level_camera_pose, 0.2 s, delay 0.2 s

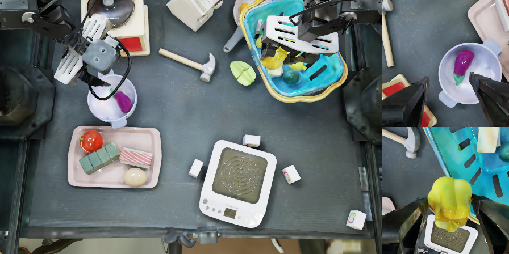R 185 669 323, -27 96 8, 96 28 -7, 47. L -164 696 302, 45 88 -14, -50 13 -85, 48. Camera 848, 1 97 25, 100 -1 0
R546667331473596508596528493047 L459674326545588486450513415048

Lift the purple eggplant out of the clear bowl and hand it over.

R562671332489599504599511498041 L452682324532594490435515426047
